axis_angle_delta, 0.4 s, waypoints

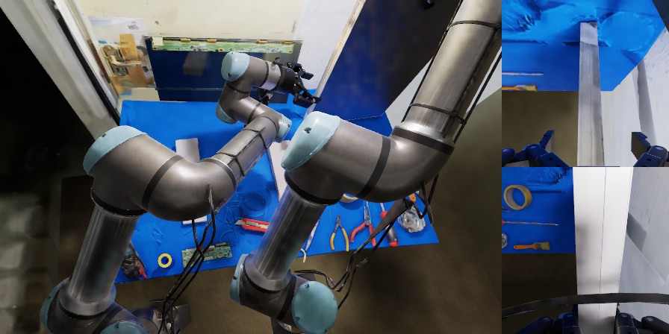R 614 -568 526, -1 -42 -91, 100 0 -1, 33. L 614 -392 212, 0 -89 -45, 100 0 0, 87. Camera 82 -8 983, 36 -15 -92, -19 -98 9

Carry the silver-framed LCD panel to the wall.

right position: -0.2 -0.3 -0.6; rotation: -0.73 -0.66 -0.18 1.0; gripper: 0.0
left position: 0.0 -4.4 -0.2; rotation: -0.80 0.60 0.02 0.1
